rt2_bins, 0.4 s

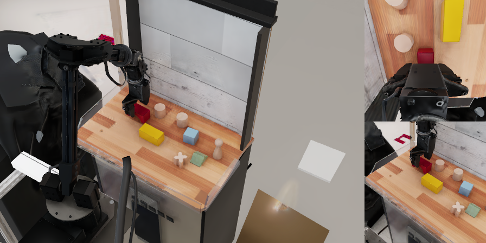R 334 91 38, 0 1 -100, -100 7 0, 49. Camera -285 -423 843, 58 35 -74, 52 -85 0

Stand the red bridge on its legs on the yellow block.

0 129 128 120 127 127 126 28
